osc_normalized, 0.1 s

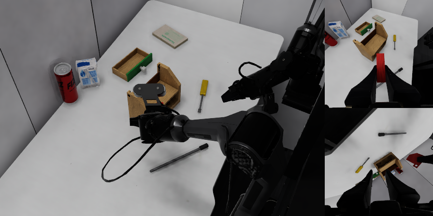R 165 -32 159, 63 14 -76, 39 80 46, 28. L 307 135 173, 26 -66 -71, -90 -43 7, 18. Camera -14 731 1023, 30 -57 -77, -89 -46 0

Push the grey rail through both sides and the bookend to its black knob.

[0.002, 0.013, -0.016, 0.034, 0.032, -0.059, 0.43, 0.031, 0.055, -0.011, 0.017, -0.037, -0.005, 0.92]
